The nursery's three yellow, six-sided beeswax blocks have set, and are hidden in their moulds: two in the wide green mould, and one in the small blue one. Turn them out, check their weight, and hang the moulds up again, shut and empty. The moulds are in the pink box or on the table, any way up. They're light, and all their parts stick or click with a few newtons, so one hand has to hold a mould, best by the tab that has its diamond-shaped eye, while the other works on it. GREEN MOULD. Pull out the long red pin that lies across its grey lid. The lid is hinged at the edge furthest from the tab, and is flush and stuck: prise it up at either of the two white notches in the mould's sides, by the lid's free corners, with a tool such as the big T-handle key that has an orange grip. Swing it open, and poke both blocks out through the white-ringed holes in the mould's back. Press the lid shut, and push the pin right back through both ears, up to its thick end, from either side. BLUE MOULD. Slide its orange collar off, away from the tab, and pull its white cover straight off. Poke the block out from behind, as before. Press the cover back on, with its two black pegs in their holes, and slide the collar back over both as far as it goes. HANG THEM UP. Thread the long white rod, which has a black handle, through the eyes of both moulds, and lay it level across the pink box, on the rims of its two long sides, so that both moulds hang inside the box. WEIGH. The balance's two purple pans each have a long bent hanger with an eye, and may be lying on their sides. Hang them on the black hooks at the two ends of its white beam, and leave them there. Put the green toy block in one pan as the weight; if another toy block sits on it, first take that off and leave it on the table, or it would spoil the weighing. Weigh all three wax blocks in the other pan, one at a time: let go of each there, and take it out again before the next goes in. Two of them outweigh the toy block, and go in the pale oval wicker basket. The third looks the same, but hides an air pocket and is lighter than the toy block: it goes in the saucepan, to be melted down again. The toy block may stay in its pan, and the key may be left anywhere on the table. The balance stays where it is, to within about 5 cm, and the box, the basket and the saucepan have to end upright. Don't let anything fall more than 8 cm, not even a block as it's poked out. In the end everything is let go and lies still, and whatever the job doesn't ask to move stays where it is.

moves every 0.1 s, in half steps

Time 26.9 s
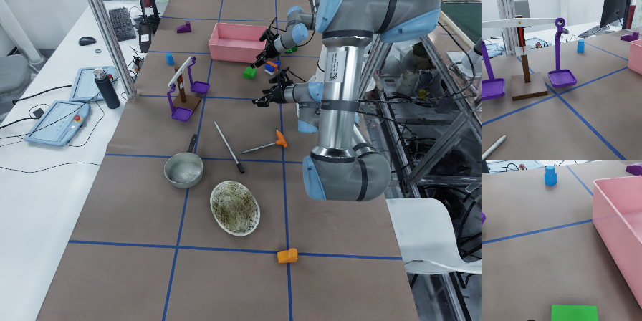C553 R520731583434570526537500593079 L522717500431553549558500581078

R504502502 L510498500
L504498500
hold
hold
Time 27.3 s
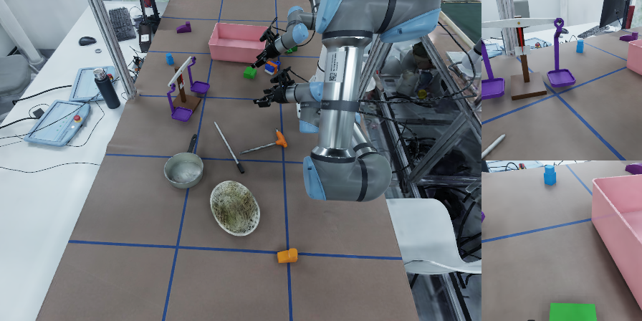C553 R521731583434571526537500593079 L523717500431552549558500581078

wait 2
R498524500
R498548500
R488572505
R478586509
R471582513
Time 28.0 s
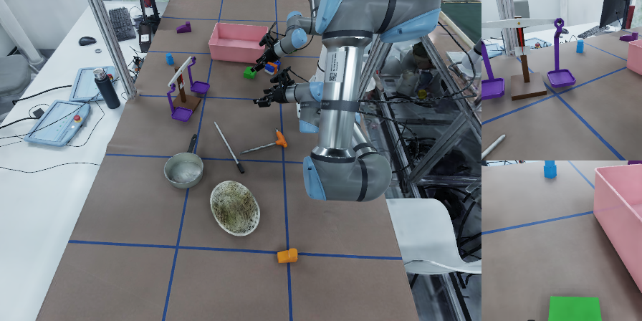C553 R520737583434571526537500593079 L523717500431552549558500581078

R463572516
R463556516
R465544516
R472528511
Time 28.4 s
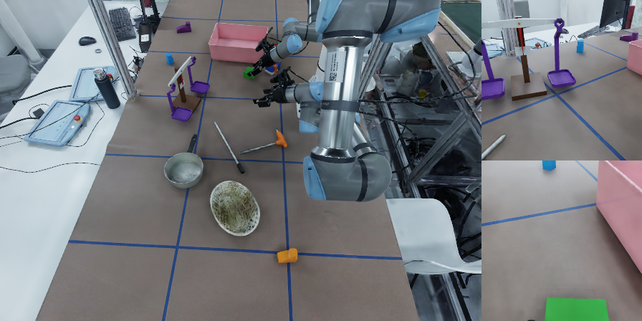C553 R516746585434571526537500593079 L523717500431552549558500581078

R482518507
R488510505500500500460
R492506502500500500460
R494502502500500500460
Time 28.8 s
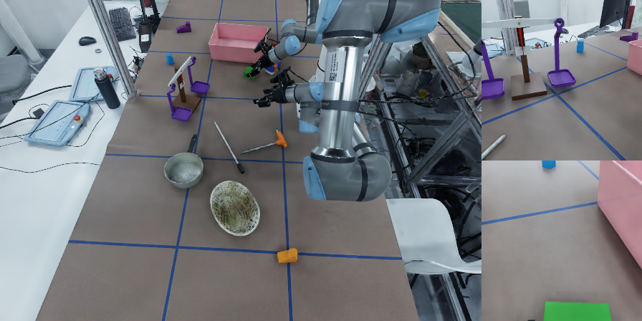C553 R514748586434571526537500593071 L523717500431552549558500581078

hold
R498500500502500500460
R498500500502500500460
R500500500502500500460
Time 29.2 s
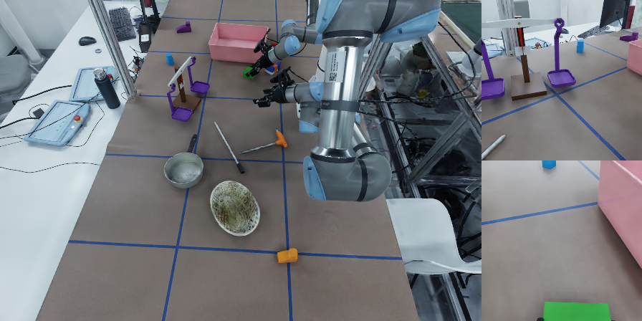C553 R514748586434571526537500593063 L523717500431552549558500581078

hold
hold
hold
hold
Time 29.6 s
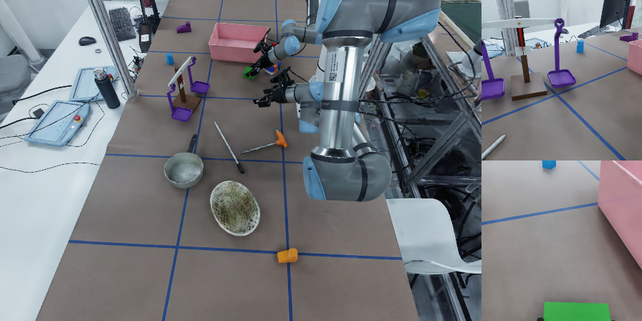C553 R514748586434570527537499593063 L523717500431552549558500581078

hold
R498476498
R494452496
R461442474
R430440451498498500490
R393444425
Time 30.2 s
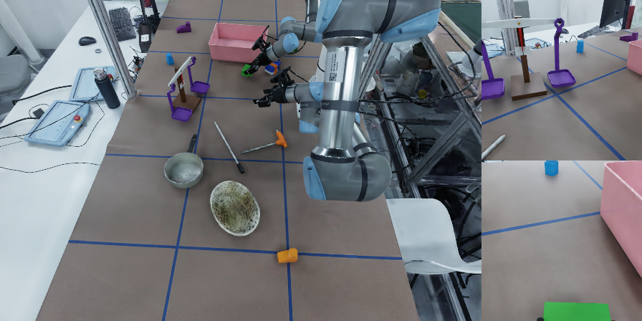C553 R510742584434570527537499593063 L523717500431552549558500581078

R366448406
R349452394498496500490
R339454387
R335454383
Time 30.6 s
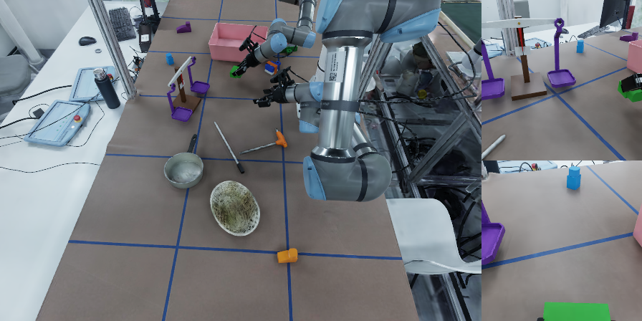C553 R493737572434571526536499593063 L523717500431552549558500581078

R333454383498496500490
R333452381
R331452381500496500490
R333458387
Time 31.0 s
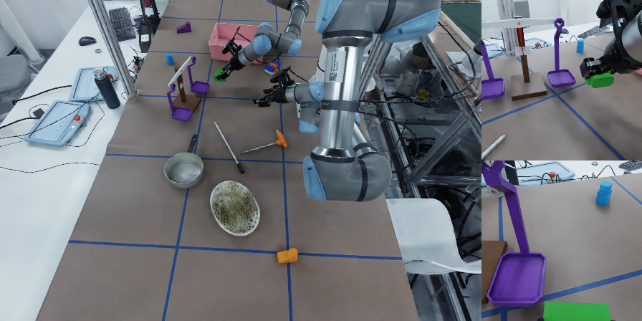C553 R476732559434571525534499594063 L523717500431552549558500581078

R335464395
R357488424500496500490
R378510453
R401532480
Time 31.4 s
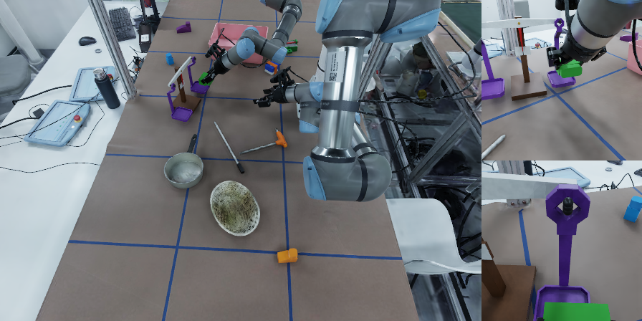C553 R456730548434571524533499594063 L523717500431552549558500581078

R418546498
R442548505
R462548504
R478544503
